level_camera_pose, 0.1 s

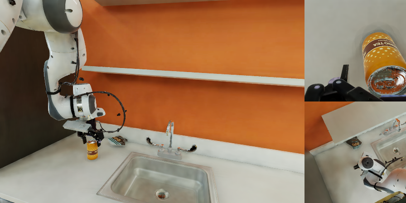R -310 406 786, 6 98 17, -96 1 28, 87. Camera 493, 1 18 98, 100 -6 0
R423601446506598517404501528087

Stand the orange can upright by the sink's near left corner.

R422605449506598519404500529087
